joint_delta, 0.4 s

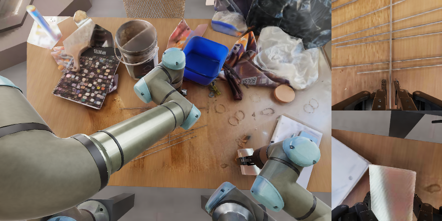R joints 51 -119 157 -129 -91 -45, 242 -331 45, 0 0 -100, -11 99 0, 65. L joints 47 -62 103 -131 -90 -41, 526 -7 35, 0 0 -100, 3 100 0, 14. Camera 172 9 794, 36 1 -93, 3 -100 -1

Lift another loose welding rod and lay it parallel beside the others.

R500500500500500500483 L500511507484500500501
